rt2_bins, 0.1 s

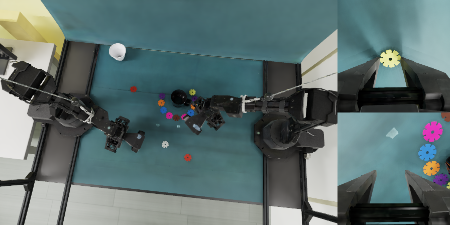R 37 -131 63, -5 3 -100, 68 73 -1, 41. L -80 242 14, 1 2 -100, -96 27 0, 31. Camera -217 17 1048, 26 2 -97, 11 -99 1

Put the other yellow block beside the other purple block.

0 106 133 129 127 127 113 90 135 124 135 127 128 121 150
